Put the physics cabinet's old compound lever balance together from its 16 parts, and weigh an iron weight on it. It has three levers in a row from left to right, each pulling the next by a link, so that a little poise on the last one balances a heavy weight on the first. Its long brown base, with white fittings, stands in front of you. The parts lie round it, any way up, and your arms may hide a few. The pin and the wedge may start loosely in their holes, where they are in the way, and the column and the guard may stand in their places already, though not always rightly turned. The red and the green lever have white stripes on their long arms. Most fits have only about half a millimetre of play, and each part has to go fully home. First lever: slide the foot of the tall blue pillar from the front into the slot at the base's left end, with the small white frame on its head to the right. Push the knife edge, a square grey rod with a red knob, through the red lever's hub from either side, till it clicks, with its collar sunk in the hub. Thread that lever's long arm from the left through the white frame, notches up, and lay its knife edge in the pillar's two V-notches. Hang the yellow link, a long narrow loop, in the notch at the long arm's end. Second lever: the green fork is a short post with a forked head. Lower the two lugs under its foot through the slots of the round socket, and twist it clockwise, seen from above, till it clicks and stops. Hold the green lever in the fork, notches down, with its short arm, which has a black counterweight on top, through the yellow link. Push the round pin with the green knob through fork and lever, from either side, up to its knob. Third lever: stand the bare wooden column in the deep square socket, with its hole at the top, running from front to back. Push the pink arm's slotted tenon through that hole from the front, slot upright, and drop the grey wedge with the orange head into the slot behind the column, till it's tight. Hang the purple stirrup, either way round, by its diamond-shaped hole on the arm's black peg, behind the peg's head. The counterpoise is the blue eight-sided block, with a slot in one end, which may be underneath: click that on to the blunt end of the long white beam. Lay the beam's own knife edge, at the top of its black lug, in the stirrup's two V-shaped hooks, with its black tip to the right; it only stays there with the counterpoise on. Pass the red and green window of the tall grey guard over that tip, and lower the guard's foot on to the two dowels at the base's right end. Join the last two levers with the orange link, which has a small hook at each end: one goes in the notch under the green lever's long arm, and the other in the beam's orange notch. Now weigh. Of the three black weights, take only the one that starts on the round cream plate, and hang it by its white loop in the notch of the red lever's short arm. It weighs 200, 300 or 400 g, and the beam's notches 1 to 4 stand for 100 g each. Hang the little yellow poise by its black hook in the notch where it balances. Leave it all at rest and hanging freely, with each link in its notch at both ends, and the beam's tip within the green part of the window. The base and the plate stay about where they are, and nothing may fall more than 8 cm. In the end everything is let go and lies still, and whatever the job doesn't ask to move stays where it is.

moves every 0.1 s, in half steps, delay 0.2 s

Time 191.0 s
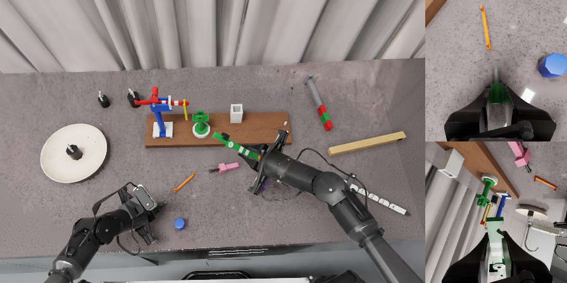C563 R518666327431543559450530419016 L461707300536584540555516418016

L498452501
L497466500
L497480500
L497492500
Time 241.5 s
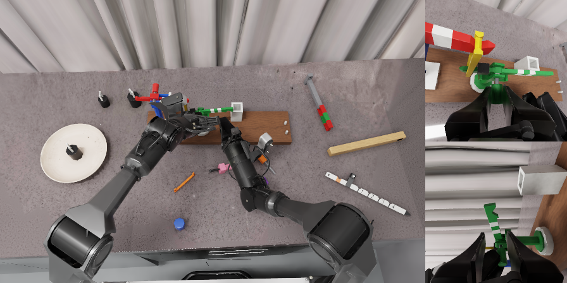C563 R508682360463496593493600502028 L495681358530576558593463500015

L500498516506498498490
L500498516506498498490
L500498516506498498490
L500498516506498498490
L500498516
L500498510509496498490
L499498506510494500490
L498498507512494506490
L495500509513498513490
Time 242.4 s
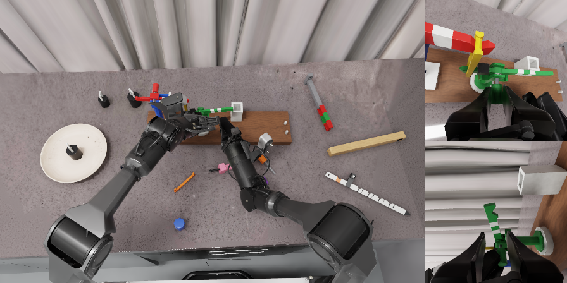C563 R508682360463496593493600502028 L495681358530575559593463500015

L493498511510496515490
L493498511505496516490
L490498513503502508490
L490498516504508499490
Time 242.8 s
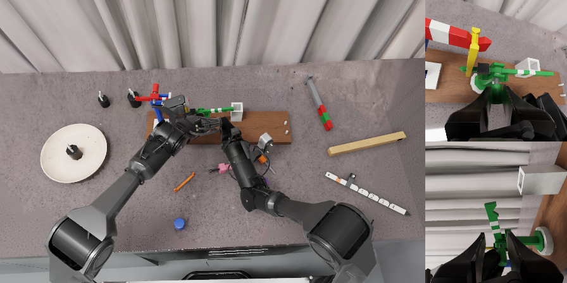C563 R508682360463496593493600502028 L495681358526575562594466502015

L492498516505506493490
L495498517505502491490
L498498517505500493490
L496498518505500496490
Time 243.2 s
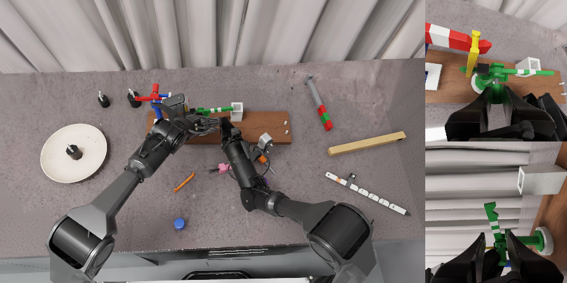C563 R508682360463496593493600502028 L495681358527575560594465501015

L496498518
L496498518506500498490
L498498517506500498490
L498498517507500499490
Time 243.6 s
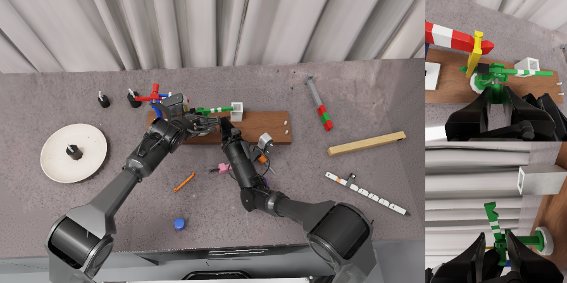C563 R508682360463496593493600502028 L495681358529575560593464501015

L498498517507500499490
L498498517507498499490
L498498517507498499490
L498498517507500499490
L498498517507500499490
L498498517507500499490
L498498517507500499490
L498498517507500499490
L498498517507500499490
L497498510501500502490
L498498504497500502490
L497498502495502504490
L497498502494502502490
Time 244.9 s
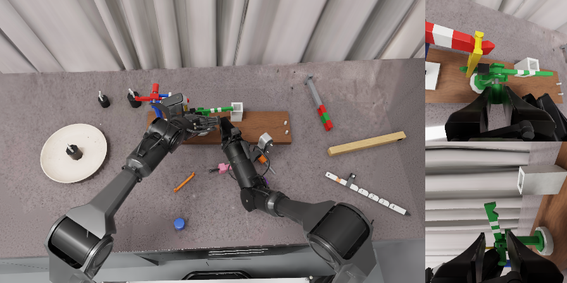C563 R508682360463496593493600502028 L495681358529575559593463501015

L497498502491500502490
L498498504493500501490
L495498504
L493498501
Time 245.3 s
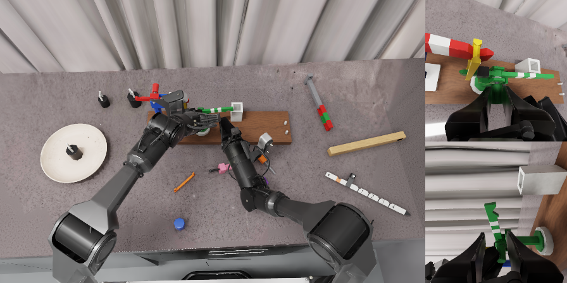C563 R508682360463496593493600502028 L495680360528577557593464502015

L494498502
L494498505
L495498507
L497498505
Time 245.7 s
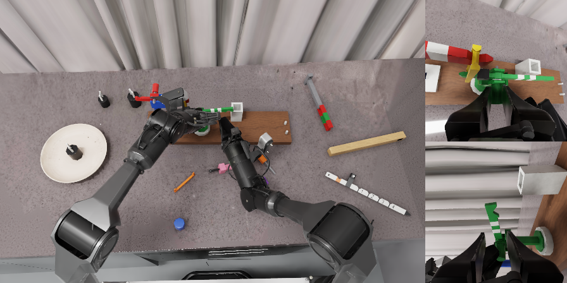C563 R508682360463496593493600502028 L495680360528578555594465502015

L497498505
L497498505
L498498504
L497498505
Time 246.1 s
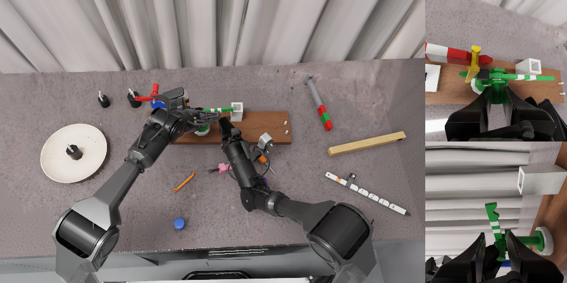C563 R508682360463496593493600502028 L495680360528579554594465502015

L498498504
L498498504
L498498504
L498498504
L498498504
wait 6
L498498501
L498500501502502499490
L498500501502502499514
L498498501503502500514
L498500501503502500511
L498504488
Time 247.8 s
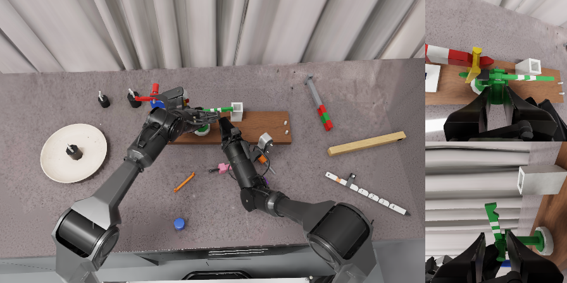C563 R508682360463496593493600502028 L494680361529578555593464502021

L499508483492502503500
L499508483492502503500
L499506486494500502500
L501502489
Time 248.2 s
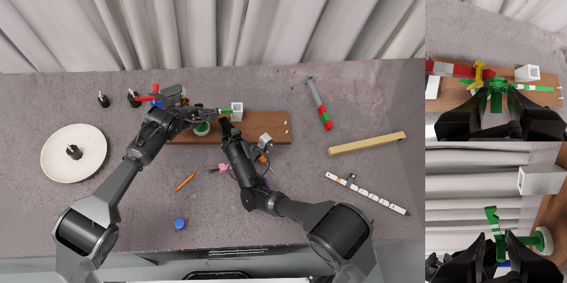C563 R508682360463496593493600502028 L494680362529577557593464501027

L504500492
L502500493
hold
hold
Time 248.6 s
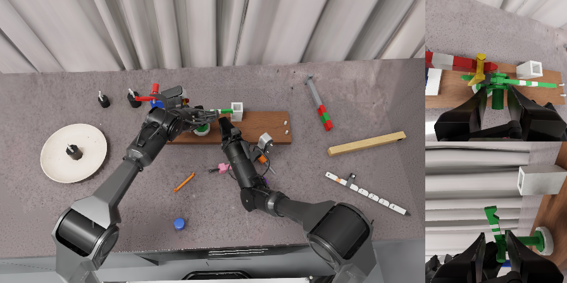C563 R508682360463496593493600502028 L494680361529578555594465501027

hold
hold
hold
hold
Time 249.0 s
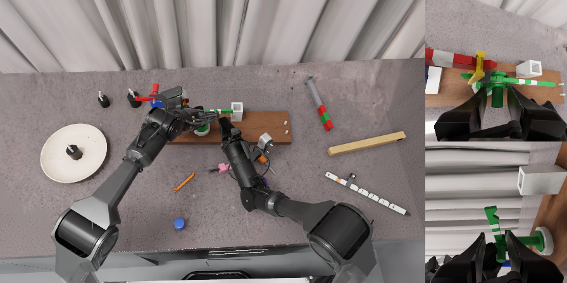C563 R508682360463496593493600502028 L494680361529578555594465502027

R505484483 L499494493
R509468470 L499488486498502501500
R505442471499494498500 L497478480
R494426479498488497500 L491472476
R487436487496486495500 L491472482
